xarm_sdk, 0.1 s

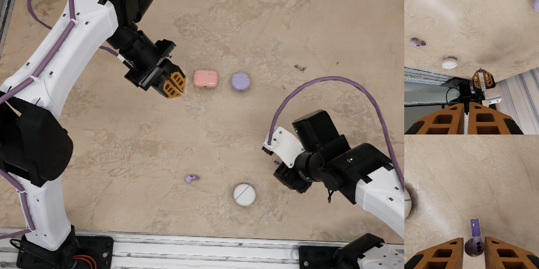R 196 -167 51, 19 26 -95, 80 -60 0, 15. L 314 71 181, -32 -59 -74, 77 -62 16, 0. Camera 18 16 802, 31 0 -95, 4 -100 1
right.set_servo_cartesian([196.3, -166.7, 50.5, -179.7, -18.6, 52.9])
right.set_gripper_position(136)
left.set_servo_cartesian([313.5, 71.1, 180.7, 168.0, 40.9, 43.4])
left.set_gripper_position(0)

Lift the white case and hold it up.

right.set_servo_cartesian([197.5, -166.4, 57.2, -180.2, -18.9, 52.5])
right.set_gripper_position(101)
left.set_servo_cartesian([307.1, 73.1, 181.7, 170.2, 42.0, 44.8])
